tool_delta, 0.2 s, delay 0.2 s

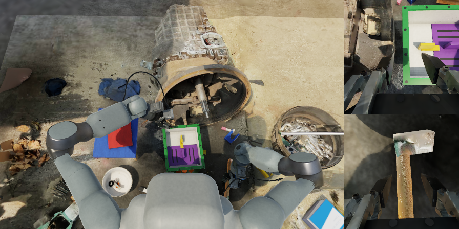R 293 1548 189, -16 88 -44, -97 -7 22, 50. L -10 1342 495, 53 84 5, 9 0 -100, 46. Camera 1583, -1 93 38, 100 1 0

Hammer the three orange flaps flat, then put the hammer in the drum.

R499497513501500500501 L500500500500500500501
